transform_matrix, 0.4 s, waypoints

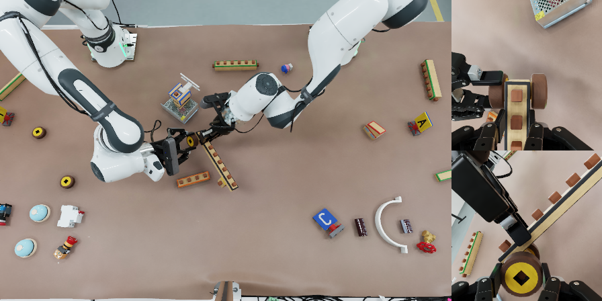R 476 -111 109, -50 69 -52, 76 7 -64, 52. L 479 -57 122, 12 -54 -84, -49 70 -52, 31. Camera 861 37 1038, -35 -2 -94, -1 100 -2
right matrix: 0.404 0.763 -0.504 0.476 0.724 0.070 0.686 -0.111 0.559 -0.642 -0.525 0.109; gripper: 0.052
left matrix: -0.862 -0.493 0.120 0.479 -0.474 0.698 -0.537 -0.057 0.181 -0.519 -0.835 0.122; gripper: 0.031

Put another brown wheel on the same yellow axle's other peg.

right matrix: 0.406 0.763 -0.503 0.477 0.721 0.071 0.689 -0.112 0.562 -0.642 -0.521 0.111; gripper: 0.011
left matrix: -0.858 -0.501 0.115 0.477 -0.479 0.698 -0.533 -0.055 0.187 -0.512 -0.838 0.121; gripper: 0.000
